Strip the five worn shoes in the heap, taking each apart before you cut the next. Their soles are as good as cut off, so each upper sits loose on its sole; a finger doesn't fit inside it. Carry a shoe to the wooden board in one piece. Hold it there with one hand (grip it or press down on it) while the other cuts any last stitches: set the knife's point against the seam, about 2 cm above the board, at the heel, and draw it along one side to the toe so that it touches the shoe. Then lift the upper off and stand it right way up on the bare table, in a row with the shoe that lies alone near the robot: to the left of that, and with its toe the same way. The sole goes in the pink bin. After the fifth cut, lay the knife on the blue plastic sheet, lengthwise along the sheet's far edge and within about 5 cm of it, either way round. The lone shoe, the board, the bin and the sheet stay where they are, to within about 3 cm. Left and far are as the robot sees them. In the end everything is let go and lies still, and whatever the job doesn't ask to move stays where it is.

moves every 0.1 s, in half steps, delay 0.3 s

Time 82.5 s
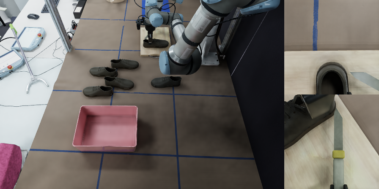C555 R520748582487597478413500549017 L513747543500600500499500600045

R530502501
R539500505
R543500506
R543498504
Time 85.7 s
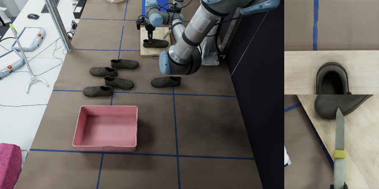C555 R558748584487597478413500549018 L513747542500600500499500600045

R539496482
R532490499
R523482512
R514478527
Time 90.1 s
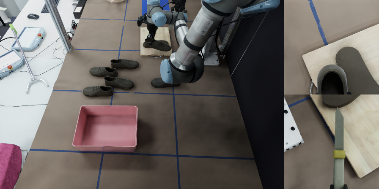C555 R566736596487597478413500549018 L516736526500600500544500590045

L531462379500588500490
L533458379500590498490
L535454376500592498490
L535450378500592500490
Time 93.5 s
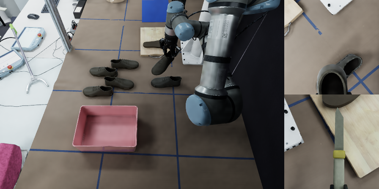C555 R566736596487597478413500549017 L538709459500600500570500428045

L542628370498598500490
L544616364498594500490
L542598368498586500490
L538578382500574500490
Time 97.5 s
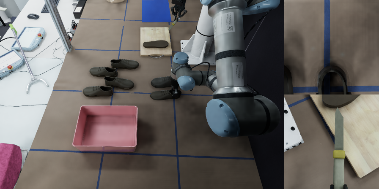C555 R566736596487597478413500549017 L548755427500600499496499400058

L498452500
L498450500
L498448498
L500448498
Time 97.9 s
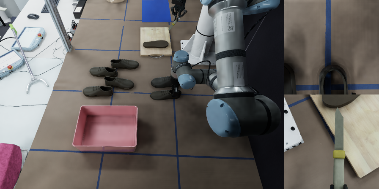C555 R566736596487597478413500549017 L548752428500600499496499400058

L500456498
L500456500500502500524
L500454500500502500524
L500464500500500500524
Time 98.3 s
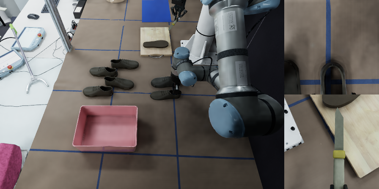C555 R566736596487597478413500549017 L548746428500600499496499400058

L500474500500500500524
L498484498500500500514
L498490498
L498494498
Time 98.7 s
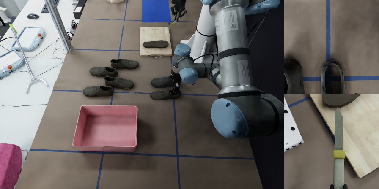C555 R566736596487597478413500549017 L548741428500600499496499400081

L500496500
hold
hold
hold
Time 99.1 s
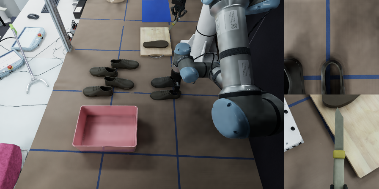C555 R566736596487597478413500549017 L548740428500600499496499400081

hold
L498500502500498500500
L497502510500490500500
L492504523500480500500
L488504541500466500500
L483506558500454500500
L478506572500442500500
L476506587500430500500
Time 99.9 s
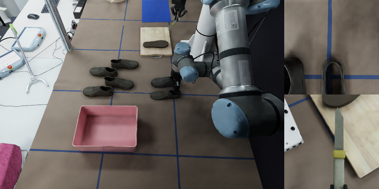C555 R566736596487597478413500549017 L548740429500600499501499400081

L473502599500420500500
L469500607500414500500
L468494615500408500500
L468490617500406500500
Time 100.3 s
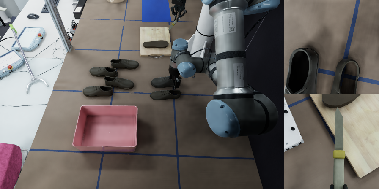C555 R566736596487597478413500549017 L545741438500600499525499403081

L469484619500406500500
L468480617500406500500
L470476613500410500500
L473474607500416500500
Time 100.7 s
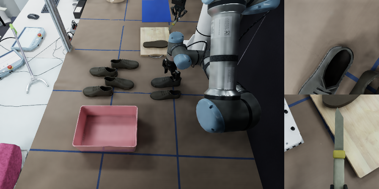C555 R566736596487597478413500549017 L542740452500600499560499420081

L477472596500424500500
L479474582500434500500
L484478568500446500500
L488484549500460500500
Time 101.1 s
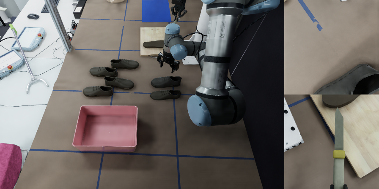C555 R566736596487597478413500549017 L538737465501600500585499447081

L491490531500474500500
L494494519500486500500
L497498510500492500500
L499500506
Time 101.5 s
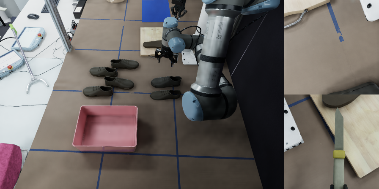C555 R566736596487597478413500549017 L536734473501600500594499466081

hold
L498502504
L497506508500494500500
L495510514500488500500
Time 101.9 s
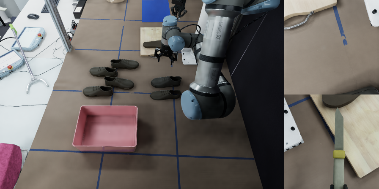C555 R566736596487597478413500549017 L536734474501600500595499469081

L492514523500480500500
L489520533500470500500
L484524544500462500500
L481528554500452500500
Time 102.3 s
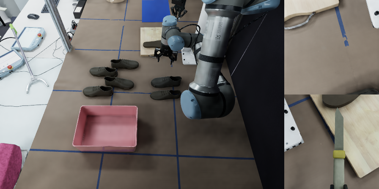C555 R566736596487597478413500549017 L536734475501600500596499472081

L477532562500444500500
L476534572500438500500
L473536581500430500500
L472536589500426500500
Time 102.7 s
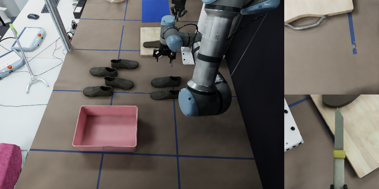C555 R566736596487597478413500549017 L534737480501600500599499489081

L470536595500420500500
L469534601500416502500
L469532607500414502500
L468530611500412502500
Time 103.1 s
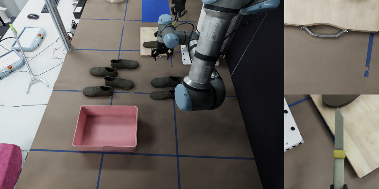C555 R566736596487597478413500549017 L531742490501600500598499518081

L468526613500410500500
L470522617500410500500
L472518617500410500500
L472514617500410500500
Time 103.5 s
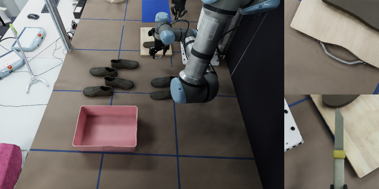C555 R566736596487597478413500549017 L527746503500600500585500552081

L474510615500412500500
L474508611500414500500
L475504607500418500500
L477500602500422500500
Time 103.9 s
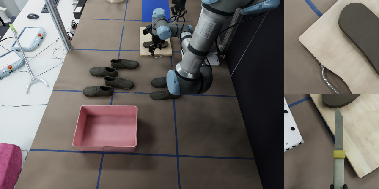C555 R566736596487597478413500549017 L523748517500600500560500580081

L479496596500426500500
L482494588500432500500
L485494580500440500500
L486494570500448500500
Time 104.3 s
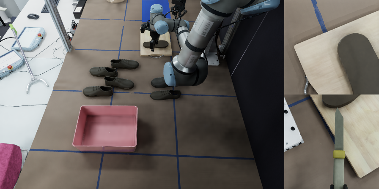C555 R566736596487597478413500549017 L520749529500600500530500596081

L489494557500456500500
L490494545500464500500
L493494533500474502500
L496496520500484502500
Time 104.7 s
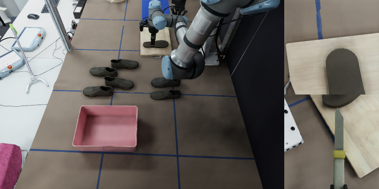C555 R566736596487597478413500549017 L519748539501600500505500600081

L497498512500492502500
L499498506
hold
hold
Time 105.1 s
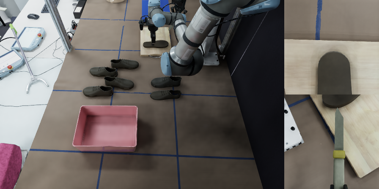C555 R566736596487597478413500549017 L518747542500600500495500600081

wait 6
L500512500
L500524500
L500536500
L500542500
L500538498
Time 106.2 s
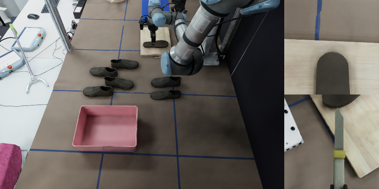C555 R566736596487597478413500549017 L518748543500600500494500600081

L500534498
L500528498
L500522498
L500516496
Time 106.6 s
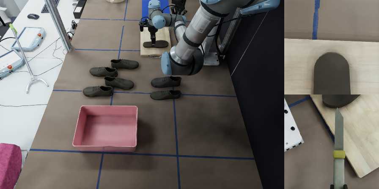C555 R566736596487597478413500549017 L518752543500600500495500600081

L500512496
L500508496500498500460
L500506496500498500460
L500504496500498498460
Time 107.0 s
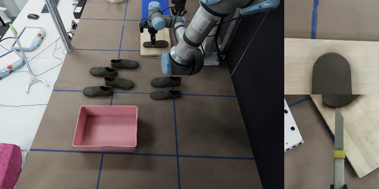C555 R566736596487597478413500549017 L518754543500600500495500600081

L500504496
L500502498500500498460
L500500498500500500460
L500488498500500500460
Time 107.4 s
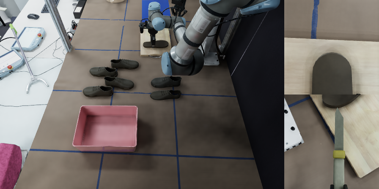C555 R566736596487597478413500549017 L518754543500600500494500600064

L500476498500500500460
L500464498
L498454500
L498448500
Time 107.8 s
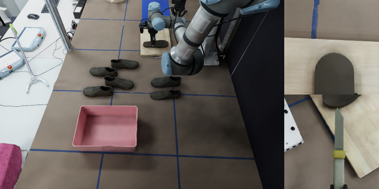C555 R566736596487597478413500549017 L518754543500600500494500600063

L496446500
L496458500
L496468502
L496478502
